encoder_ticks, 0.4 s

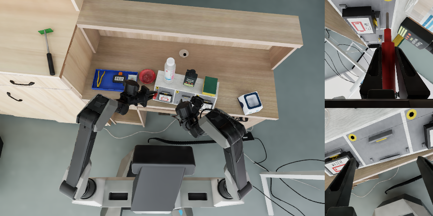R joints 37 125 -44 -42 -36 50, 392 -156 116, 77 -11 -63, -38 -87 -32, 77. L joints -26 140 -73 -35 -27 -93, 449 17 116, 41 -75 -51, 61 -19 77, 16. Camera 54 -10 1018, 33 -1 -94, 0 -100 1
2465,3470,1553,1566,1637,2616,77,1752,3644,1213,1647,1737,994,16

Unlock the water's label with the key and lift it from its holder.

2533,3559,1405,1656,1559,2566,88,1752,3644,1213,1647,1737,994,0
